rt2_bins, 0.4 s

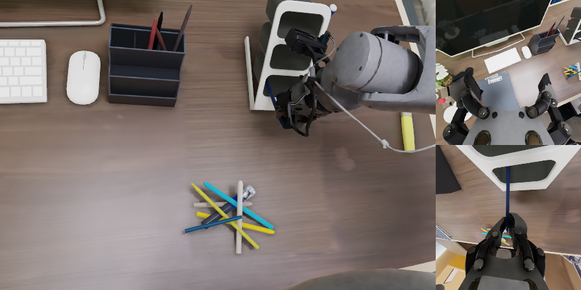R 411 -127 104, 12 18 -98, -18 -96 -20, 6. L 357 450 368, 77 -29 -57, -37 -93 -3, 121. Camera 155 185 802, 27 -24 -93, -12 -97 22

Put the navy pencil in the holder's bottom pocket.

0 133 128 123 128 128 128 255 128 128 128 128 128 128 0
